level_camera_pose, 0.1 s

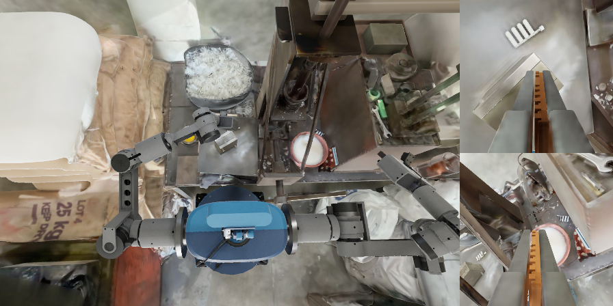R 503 717 216, -6 62 78, 85 44 -29, 0. L -3 955 417, 28 93 25, 95 -24 -18, 0. Camera 1223, 1 96 30, 100 -1 0
R626679304494562578585544471000 L499739354528593525595476482000

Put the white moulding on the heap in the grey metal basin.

L499739355529593524595474485000
